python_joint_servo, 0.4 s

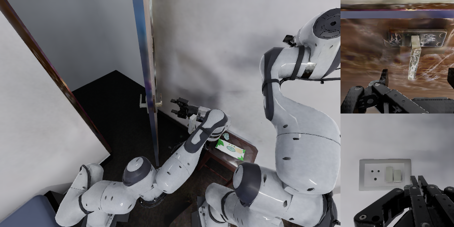R joints -25 -16 6 -88 -15 134 15, 569 -574 824, 76 -47 -44, 52 85 -1, 8. L joints 84 -64 -107 -62 25 71 -7, 472 -28 470, 33 94 -7, 0 7 100, 88. Camera -92 -47 1074, 64 2 -77, 8 -100 3
right.servo_j([-0.431, -0.276, 0.096, -1.534, -0.263, 2.343, 0.259])
right.gripper.move(0.008)
left.servo_j([1.462, -1.122, -1.862, -1.076, 0.441, 1.237, -0.115])
left.gripper.move(0.088)

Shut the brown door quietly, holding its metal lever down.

right.servo_j([-0.441, -0.222, 0.108, -1.460, -0.285, 2.327, 0.282])
right.gripper.move(0.009)
left.servo_j([1.538, -1.175, -1.866, -0.984, 0.454, 1.221, -0.068])
